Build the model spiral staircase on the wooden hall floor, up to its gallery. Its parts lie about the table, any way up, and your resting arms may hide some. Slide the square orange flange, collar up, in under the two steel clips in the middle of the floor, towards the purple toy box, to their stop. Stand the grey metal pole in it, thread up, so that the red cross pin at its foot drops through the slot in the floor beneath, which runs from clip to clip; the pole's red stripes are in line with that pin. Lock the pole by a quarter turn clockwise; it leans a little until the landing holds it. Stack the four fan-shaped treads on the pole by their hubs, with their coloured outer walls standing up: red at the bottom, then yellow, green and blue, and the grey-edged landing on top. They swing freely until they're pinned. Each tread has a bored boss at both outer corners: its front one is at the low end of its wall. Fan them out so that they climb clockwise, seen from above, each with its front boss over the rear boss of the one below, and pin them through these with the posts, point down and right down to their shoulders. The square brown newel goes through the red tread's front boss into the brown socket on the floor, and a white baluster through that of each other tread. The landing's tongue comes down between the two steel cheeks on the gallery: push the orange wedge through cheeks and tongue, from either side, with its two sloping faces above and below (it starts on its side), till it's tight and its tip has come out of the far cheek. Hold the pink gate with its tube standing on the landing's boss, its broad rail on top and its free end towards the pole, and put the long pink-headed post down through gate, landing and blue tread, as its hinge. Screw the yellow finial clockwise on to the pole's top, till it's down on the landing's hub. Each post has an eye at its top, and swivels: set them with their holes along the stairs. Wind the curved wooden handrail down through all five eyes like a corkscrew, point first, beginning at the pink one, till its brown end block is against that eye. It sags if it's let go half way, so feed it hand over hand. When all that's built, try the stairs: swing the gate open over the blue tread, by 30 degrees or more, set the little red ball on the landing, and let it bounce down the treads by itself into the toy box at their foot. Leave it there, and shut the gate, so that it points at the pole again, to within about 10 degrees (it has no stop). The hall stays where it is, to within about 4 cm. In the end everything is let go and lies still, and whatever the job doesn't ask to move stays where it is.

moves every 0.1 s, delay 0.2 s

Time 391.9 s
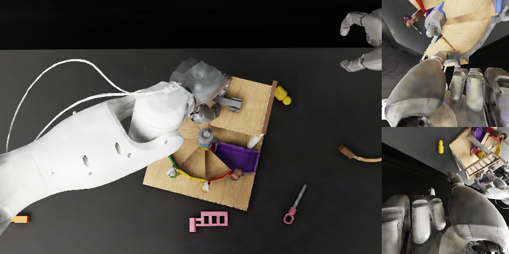C578 R571694331474597502491500400053e610629232 L508708309529596499523494597010e414644250

L500502499
L500502498
L500502498
L500502499
L500502499
L500501498
L500501498
L500501499499500501514
L500501499
L499500498500500500512
hold
L499499500500500500506
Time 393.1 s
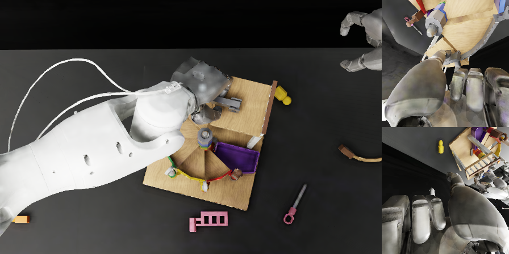C578 R571694331474597502491500400053e610629232 L508708308528596498523495597019e415644250

L499499500500500500505
L497491500
L496484501
L493472502
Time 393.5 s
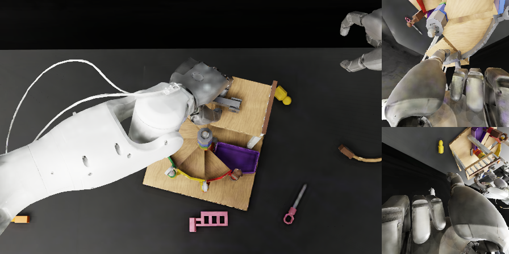C578 R571694331474597502491500400053e610629232 L508707308528596498523495597023e413643250

L492463501
L493466502
L495471501
L497485500
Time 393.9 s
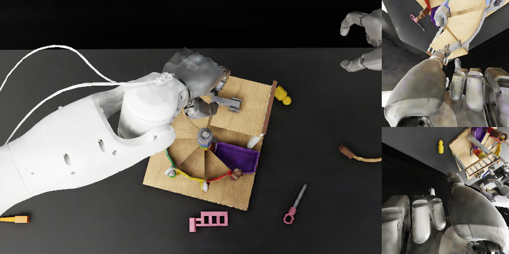C578 R571694331474597502491500400053e610629232 L505693308528596498523495597023e410638249

L499497500
hold
hold
L499500498499500499500e499502499
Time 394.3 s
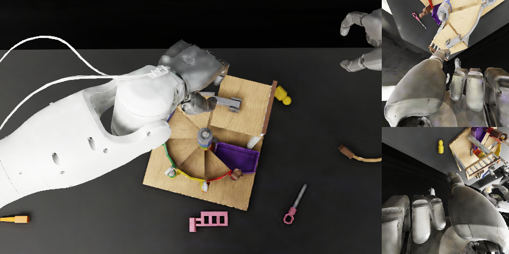C578 R571694331474597502491500400053e610629232 L504689308528596499523495597023e408637248

L497500493497499496500e492510494
L493500488495497491500e484519486
L486500484494495488500e477525478
L478498482493494487500e472527469
L469498482494492488500e470526462
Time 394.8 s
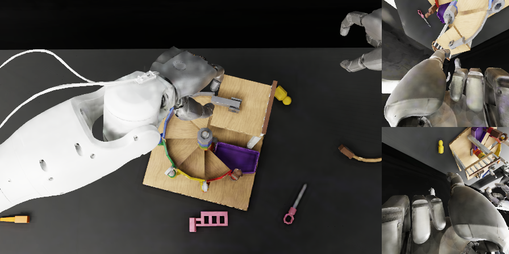C578 R571694331474597502491500400053e610629232 L501688304540592494519498598023e402643241

L461497482496491490500e468521455
L455496481497490492500e469513450
L452497479498491495500e471504449
L454497478499492499500e475495451
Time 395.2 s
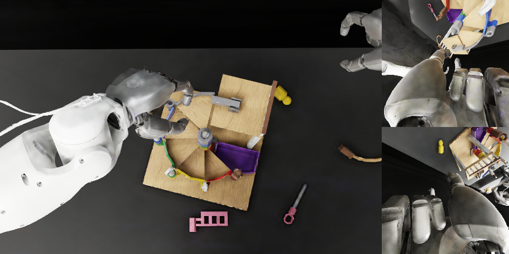C578 R571694331474597502491500400053e610629232 L486686296555583495506502600023e390651224

L460496478500494502500e480488457
L467497478501496504500e484483464
L476498480501498505500e488482472
L484499485501499505500e493485481
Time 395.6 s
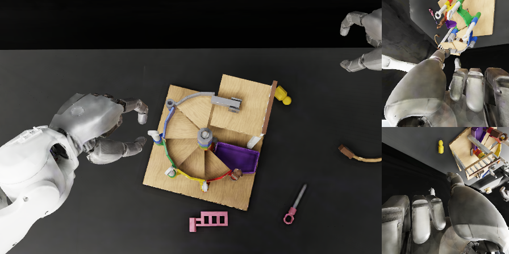C578 R571694331474597502491500400053e610629232 L468683286554584501497501600023e380648207

L491499491500500503500e496490490
L496500497e499496496
hold
hold
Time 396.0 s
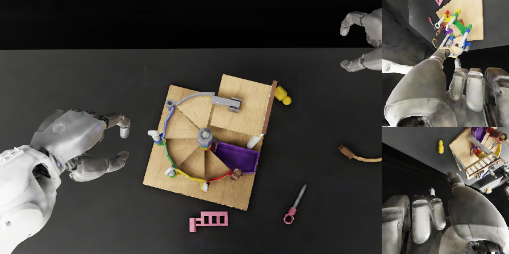C578 R571694331474597502491500400053e610629232 L464683282550586501496501600023e378644200

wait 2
L500501500e500500500
L498504501501499501500e500501499
L496508503e500503498
L494512503501499502500e501505498
L492516503502499503500e501507497
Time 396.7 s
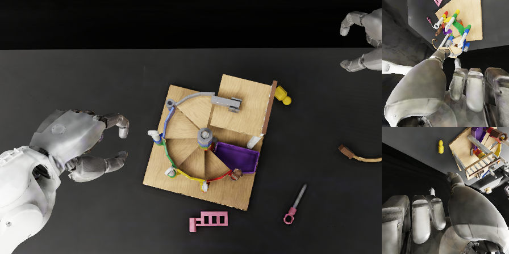C578 R571694331474597502491500400053e610629232 L463684282549587502495500600023e378644200

L490520503502499504500e501508496
L488524502501498504500e501508495
L485527501501498505500e501509493
L482530499502498506500e501509490
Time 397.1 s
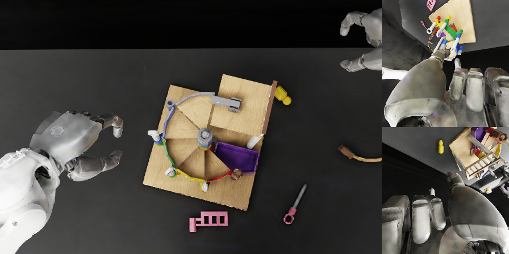C578 R571694331474597502491500400053e610629232 L458692284544590506493496600023e378647198

L480532497502498506500e501509488
L478535495501498507500e502509487
L475537492500498509500e502508486
L472537489500499509500e501506484
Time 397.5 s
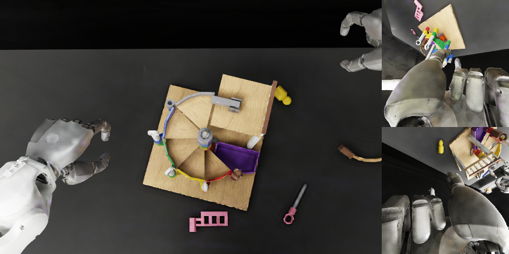C578 R571694331474597502491500400053e610629232 L449706283534593511491492599023e379651193

L469538485500499510500e501505482
L467538481499499511500e501503481
L466537478498499511500e501501481
L464535475498500512500e501499480
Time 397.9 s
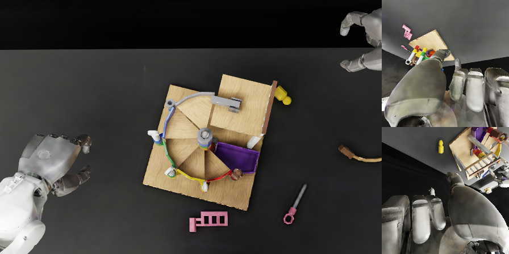C578 R571694331474597502491500400053e610629232 L434723277516598511491490599023e379653184

L463532473498501512500e501497480
L464530470497501512500e501495481
L465527469496501512500e501494483
L466523470496502511500e501493485
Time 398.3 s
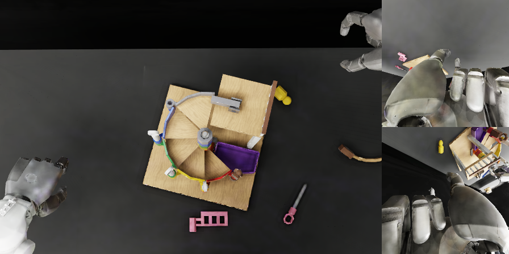C578 R571694331474597502491500400053e610629232 L420735267500600509493491599023e380652177

L468519472496502510500e501492486
L472516474496502509500e501492488
L476512477497502508500e500492490
L481509481498502506500e500493492
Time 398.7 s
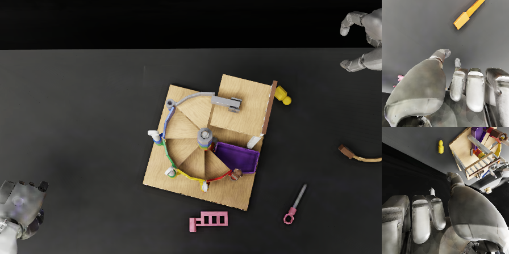C578 R571694331474597502491500400053e610629232 L404744254482598503498496600023e380649171

L486506486498502505500e500495495
L492503492499501503500e500497497
L497502497e500499499
hold
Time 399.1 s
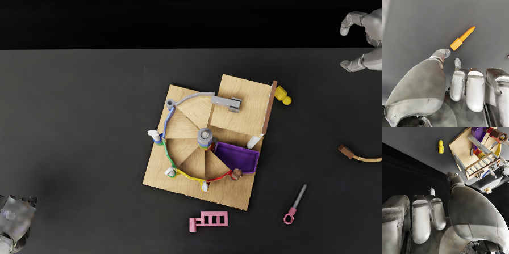C578 R571694331474597502491500400053e610629232 L399746249477597502500498600023e380647169

hold
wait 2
L500501500
L499502500
L499503500e494490516
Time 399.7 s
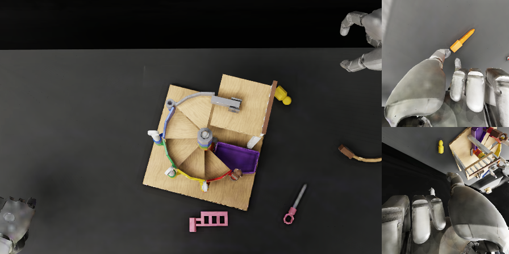C578 R571694331474597502491500400053e610629232 L399746249477597502500498600023e379646170

L499503500500499500500e492486521
L499503500
L499503500
L500503500
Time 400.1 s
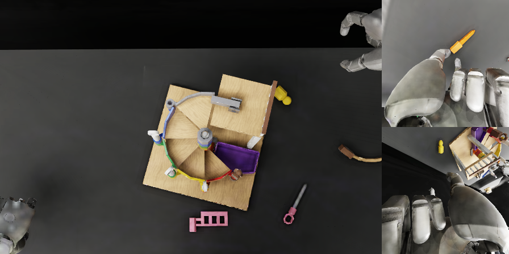C578 R571694331474597502491500400053e610629232 L399748249476597502499498600023e378643175

L500503500500499500500e496492516
L499502500e496490518
L499503499
L499504499499499500500
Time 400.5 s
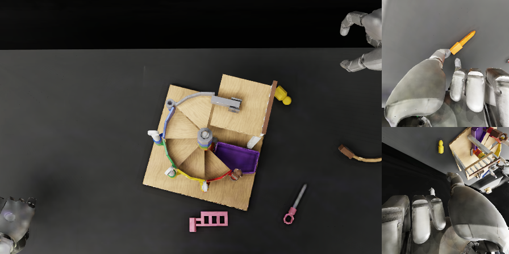C578 R571694331474597502491500400053e610629232 L398749249476597502499498600023e377641179

L499503500
L499503501
L499504501500499500500
hold
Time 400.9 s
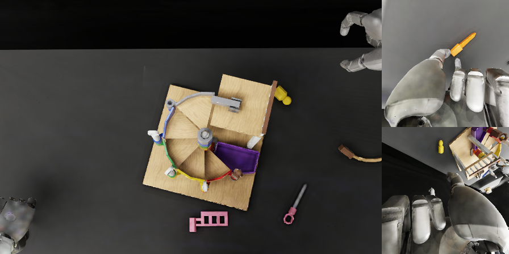C578 R571694331474597502491500400053e610629232 L398750249476597501498499600023e376640183

L500501501
L499503499
L499503500500499500500
L499503501
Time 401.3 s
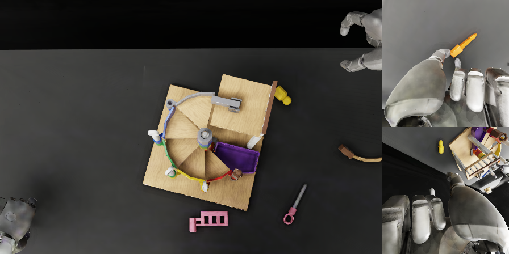C578 R571694331474597502491500400053e610629232 L398751249476597501497499600023e376639187

L499502502
L499501501
L500503499e501497511
L499504500
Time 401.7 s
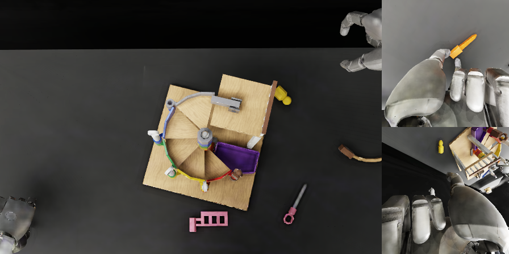C578 R571694331474597502491500400053e610629232 L397752250476597501496499600023e376636195

L499504498
L500503499
L499503500
L499502500e500502498
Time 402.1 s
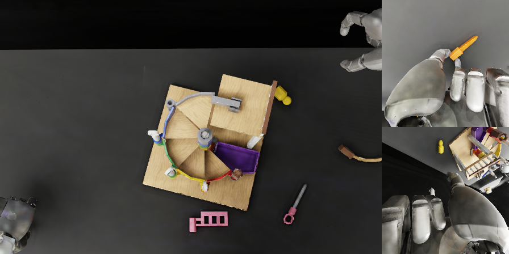C578 R571694331474597502491500400053e610629232 L397754249476597500496499600023e376635199

L500501499e499503495
L500502497
L500502500
hold
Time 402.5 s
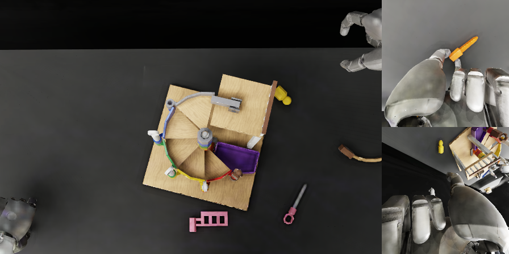C578 R571694331474597502491500400053e610629232 L397755249476597500496499600023e376636199

L500500500
L500500500
hold
hold
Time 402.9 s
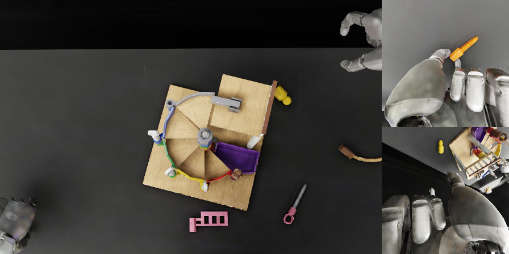C578 R571694331474597502491500400053e610629232 L397754249476597500496499600023e376636198

hold
L500500499500500500475
L500500500500500500475
L500500500500500500489
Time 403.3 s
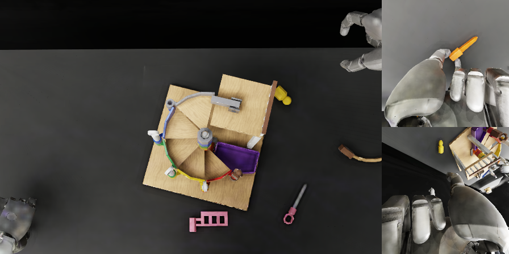C578 R571694331474597502491500400053e610629232 L397754249476597501496498600014e376636197

L500500500500500500489
L500500500500500500489
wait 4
L501497500
L501494500
L500485500
L499476500
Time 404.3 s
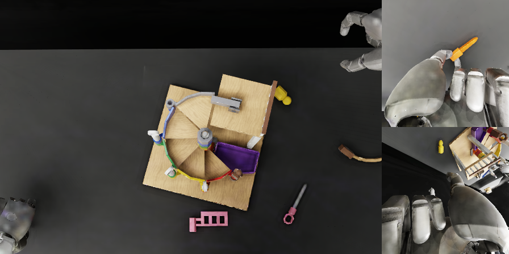C578 R571694331474597502491500400053e610629232 L397753249476597500497499600014e376637191

L498480499
L499488497
L500494499e500495498
Le498495504
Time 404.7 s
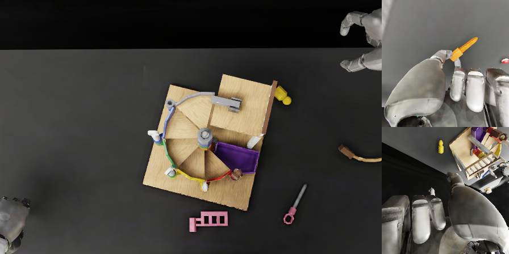C578 R571694331474597502491500400053e610629232 L397744249476597501496498600014e378641174

hold
hold
hold
L501500500e500500500
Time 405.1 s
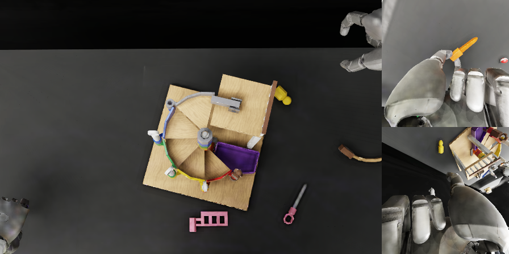C578 R571694331474597502491500400053e610629232 L397744249476597500496499600014e378640174

L503500501500498498490e500501500
L504500502500496497490e500503500
L506500503499495496490e500504501
L509501504499493494490e500505502
L511500505499492492490e501506502
L513499507498491491490e501507502
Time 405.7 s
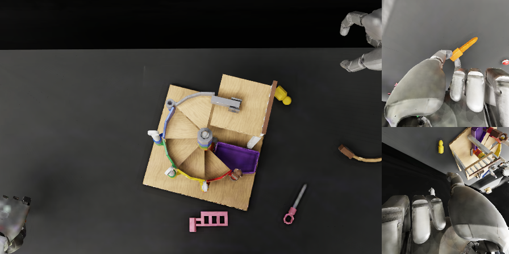C578 R571694331474597502491500400053e610629232 L400745250483599497488500599014e378642174

L516500507497490490490e501509503
L519499509498490489490e501509504
L521498509497489488490e501509505
L524496510496489487490e501509506
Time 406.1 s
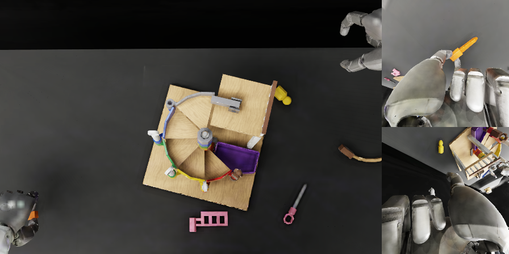C578 R571694331474597502491500400053e610629232 L407745253500600492474507596014e378645176

L527494511496490485490e501510507
L529492511495490484490e501510508
L532491512494490484490e501510510
L534488513494490483490e501510511
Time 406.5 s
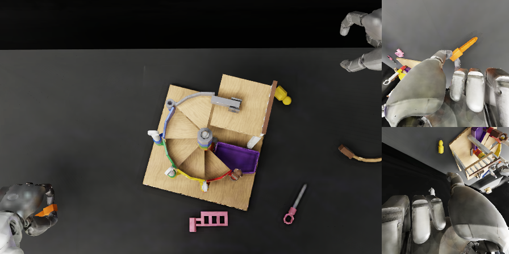C578 R571694331474597502491500400053e610629232 L418743256524596486462522590014e379649179

L535484513493491483490e501509512
L537482512492493482490e501508513
L538478512492494482490e501507514
L537475512492495482490e501506514
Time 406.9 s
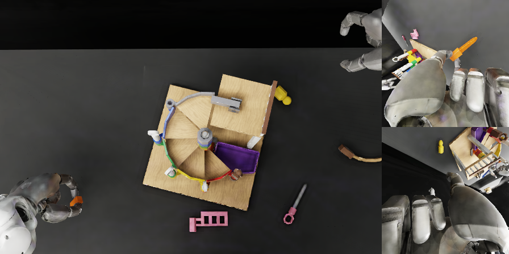C578 R571694331474597502491500400053e610629232 L434737261551583480459544580014e379653184

L537472511492496482490e501504515
L536469510491496482490e501503516
L535467509491498482490e501502516
L533465507491499483490e501501516
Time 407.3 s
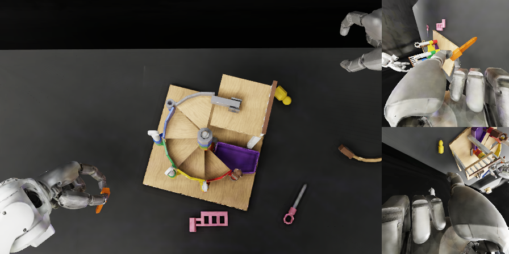C578 R571694331474597502491500400053e610629232 L451726264574562474469566569014e380655190

L531462506491500484490e501499515
L529461505492501484490e501498516
L526461505492501484490e501497515
L523461503492502486490e501496514
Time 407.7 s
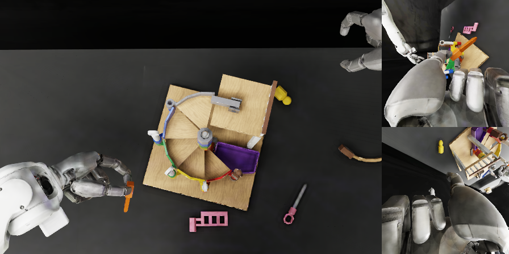C578 R571694331474597502491500400053e610629232 L465710266587536467488581558014e380655197

L520461502492502487490e501495514
L518462501492502487490e501495513
L516464501493503488490e501494512
L513465501494503489490e501494511
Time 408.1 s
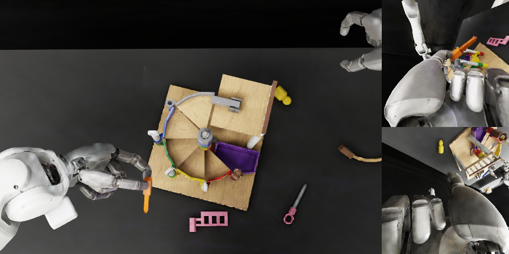C578 R571694331474597502491500400053e610629232 L474694267592512462508589546014e381653203

L510467501494502490490e500493509
L509471500495502491490e500493508
L507473500496503493490e500494507
L505476500496502494490e500495506
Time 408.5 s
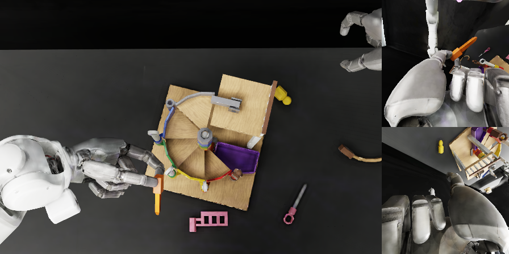C578 R571694331474597502491500400053e610629232 L480680267591494458523590536014e381651207

L504481500497501494490e500496505
L503485500497502496490e500496504
L502489500498501497490e500497503
L501494500e500499501
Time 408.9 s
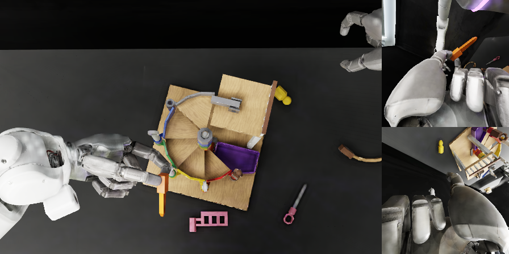C578 R571694331474597502491500400053e610629232 L481671267588484456532590530014e381649209

L501498500e500500501
hold
hold
hold
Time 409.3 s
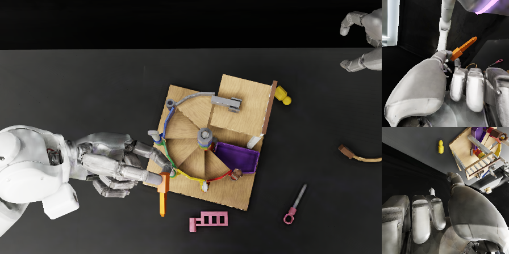C578 R571694331474597502491500400053e610629232 L482670267588482456533590530014e381648210

hold
L503499502499500499490e502502504
L512499508496500497490e506506514
L524499516492501495490e513509527
L536499521489502495490e521510538
L546501522488503497490e528506546
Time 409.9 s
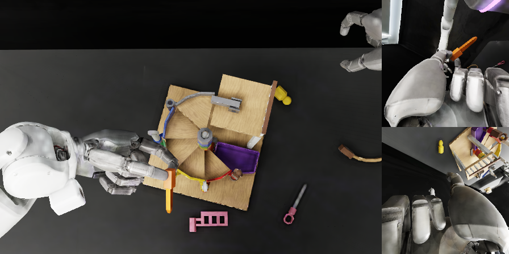C578 R571694331474597502491500400053e610629232 L487670270587475457537590523014e385650217

L553503520488504500490e534499550
L556505517489504503490e538491550
L554507514491505507490e541484547
L548508512493504510490e541479540
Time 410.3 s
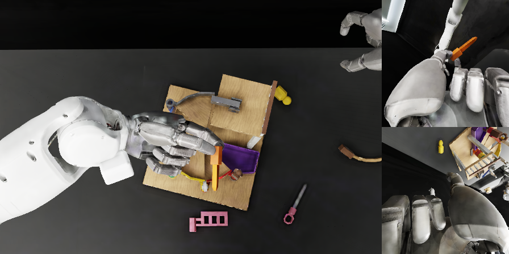C578 R571694331474597502491500400054e610629232 L509672279585467459537593504014e398650236

L539509510496503510490e537477531
L528507508498502509490e529480522
L517504505499501506490e518488512
L506501502e507495504
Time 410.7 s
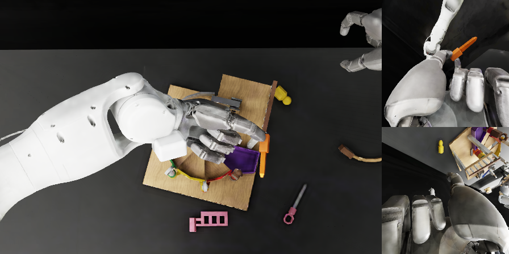C578 R571694331474597502491500400054e610629232 L526676284588477458524597495014e412643249

hold
hold
hold
hold
